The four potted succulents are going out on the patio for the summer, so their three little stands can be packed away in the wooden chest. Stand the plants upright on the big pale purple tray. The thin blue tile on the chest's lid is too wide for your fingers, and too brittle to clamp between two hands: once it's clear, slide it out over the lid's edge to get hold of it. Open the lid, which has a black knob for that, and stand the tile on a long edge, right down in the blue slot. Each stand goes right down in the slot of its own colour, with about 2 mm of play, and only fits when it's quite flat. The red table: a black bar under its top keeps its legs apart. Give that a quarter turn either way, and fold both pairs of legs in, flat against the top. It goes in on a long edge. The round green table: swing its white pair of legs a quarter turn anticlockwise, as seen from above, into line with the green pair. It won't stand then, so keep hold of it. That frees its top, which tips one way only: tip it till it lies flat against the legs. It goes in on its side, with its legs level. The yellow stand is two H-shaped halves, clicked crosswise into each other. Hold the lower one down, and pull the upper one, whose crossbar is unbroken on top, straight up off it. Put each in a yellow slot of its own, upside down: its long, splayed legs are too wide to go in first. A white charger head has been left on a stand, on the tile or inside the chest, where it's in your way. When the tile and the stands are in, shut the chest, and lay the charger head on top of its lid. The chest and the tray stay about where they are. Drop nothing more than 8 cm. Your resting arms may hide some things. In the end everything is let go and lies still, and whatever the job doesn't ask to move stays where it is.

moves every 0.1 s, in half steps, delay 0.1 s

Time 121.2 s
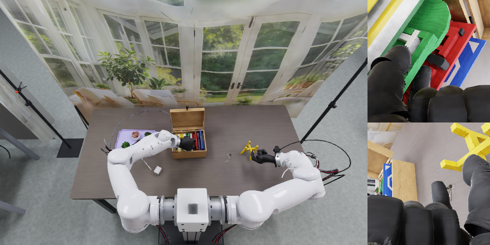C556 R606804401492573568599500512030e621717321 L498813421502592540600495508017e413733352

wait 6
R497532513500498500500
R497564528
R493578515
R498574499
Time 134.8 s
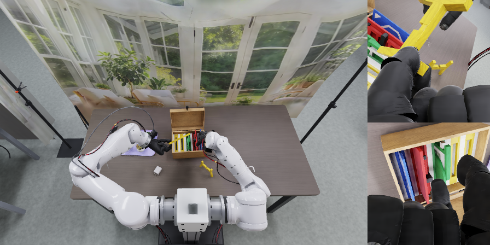C556 R513782405420559501459445427023e580768327 L471773400570535563545546424007e386709332

R492476534454516560500
R492476534457512563500
R490478533459510564500
R489480532460508565500
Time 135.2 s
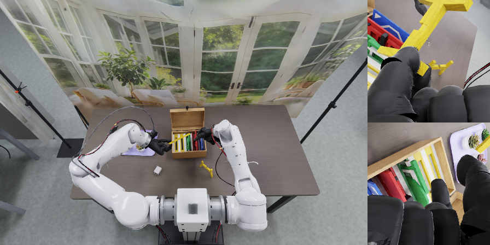C556 R510778410402519495486413453023e571770330 L471773400570535563545546424007e386709332

R488480529463504568500
R488480529467502570500e474490521
R488482529467502570500e480486523
R494492528469502560500
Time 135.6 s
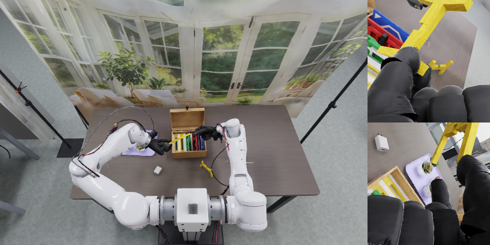C556 R507773415405469497531408477023e564769334 L471773400570535563545546424006e386709332

R490490523475500556500
R491488518482500544500
R492490514485500533500e497486518
R496492509491500518500e507492510
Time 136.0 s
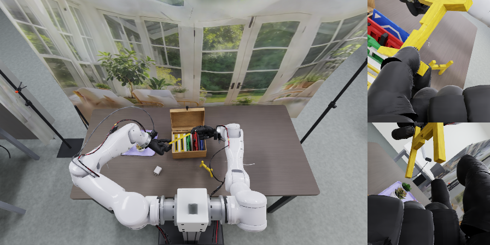C556 R506770419422437504562422490023e559766338 L471773400570535563545546424006e386709332

R498508503
hold
hold
hold
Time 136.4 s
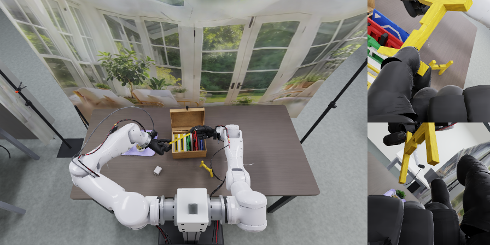C556 R505770419425434506565425493023e560766339 L471773400570535563545546424006e386709332

R480502490501502498500
R458504476
R454494468
R464486468
R482488481e503516477
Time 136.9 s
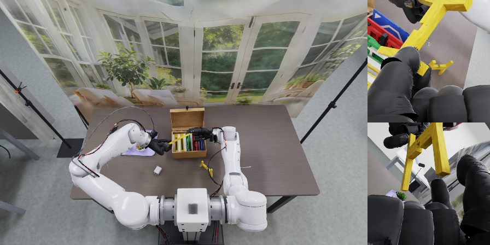C556 R499770416425435506565424492023e557769334 L471773400570535563545546424006e386709332

R492496491e508508489
R500504497500502497475
R498502499498502499475
hold
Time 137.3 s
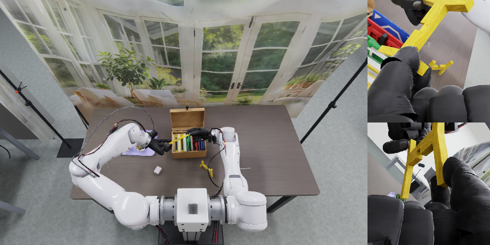C556 R497769414424435507565424491006e557771332 L471773400570535563546546424006e386709332

hold
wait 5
L500500500500500500523
L500500500500500500523
L500500500500500500515
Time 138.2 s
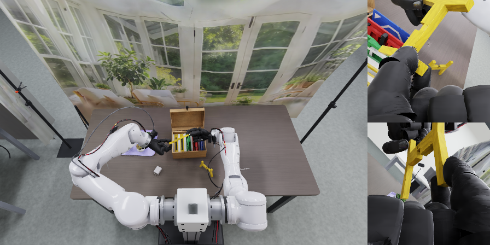C556 R497769414425435507565424491006e557771332 L471773400570535563545546424015e386709332

hold
hold
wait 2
L487482485
L473466467
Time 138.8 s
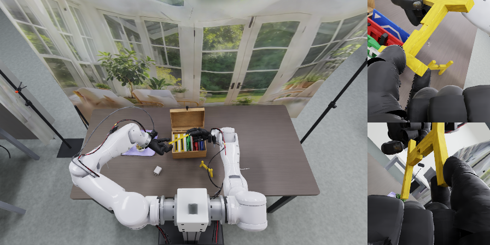C556 R497769414425435507565424491006e557771332 L471773399570535562545546424024e386709331

L470482467488474493500
L478510473474452488500
R493506500520498487498 L487538475467444487500
R484510501537498475498e524494505 L495548481464442488500
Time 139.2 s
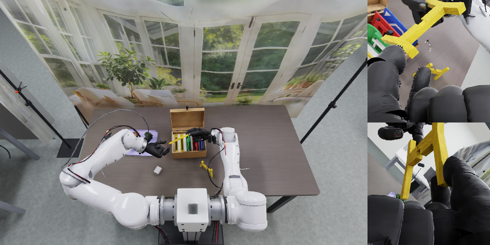C556 R497769414423436506563423490006e557771332 L466771395556539573564535432024e380709321

R480510503545498467498e528494506 L499552482465440486500
R478512499549496462498 L498554483465440486500
R477512497552496462498 L497554480464440485500
R476510499554496463498 L496552482465440486500
